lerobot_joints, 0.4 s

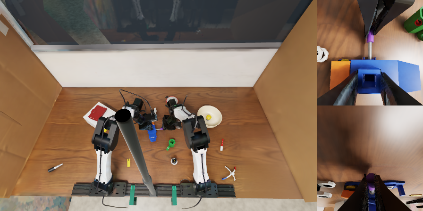R joints 16 125 86 -47 -26 98, 378 -64 29, -7 43 -90, -99 -16 0, 13. L joints -18 123 86 -45 36 57, 372 25 58, -9 -58 -81, -96 -16 21, 27. Camera -91 -44 1017, 55 2 -83, 1 -100 -1
{"right_j1.pos": 16.3, "right_j2.pos": 124.7, "right_j3.pos": 86.0, "right_j4.pos": -47.3, "right_j5.pos": -25.8, "right_j6.pos": 98.2, "right_grip.pos": 13, "left_j1.pos": -18.5, "left_j2.pos": 123.1, "left_j3.pos": 86.1, "left_j4.pos": -45.4, "left_j5.pos": 35.7, "left_j6.pos": 56.7, "left_grip.pos": 27}

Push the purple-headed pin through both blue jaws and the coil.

{"right_j1.pos": 19.3, "right_j2.pos": 125.2, "right_j3.pos": 86.7, "right_j4.pos": -46.3, "right_j5.pos": -25.7, "right_j6.pos": 101.8, "right_grip.pos": 0, "left_j1.pos": -18.4, "left_j2.pos": 125.3, "left_j3.pos": 85.3, "left_j4.pos": -45.7, "left_j5.pos": 30.9, "left_j6.pos": 57.5, "left_grip.pos": 0}
